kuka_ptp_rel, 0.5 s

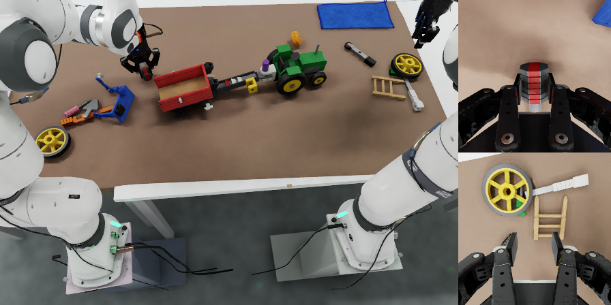R joints 23 -1 -44 -117 -7 113 85, 493 -627 182, -9 -8 -99, -98 20 8, 46. L joints -8 15 -13 -122 4 136 144, 548 275 19, -3 -2 -100, -31 95 -1, 33. Camera -235 17 914, 44 -3 -90, -6 -100 0

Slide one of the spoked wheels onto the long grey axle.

R: PTP_REL {A1 -2.46, A2 4.84, A3 -0.39, A4 -3.17, A5 4.13, A6 12.03, A7 -21.88}
R: GRIP(47.2)
L: GRIP(0.3)
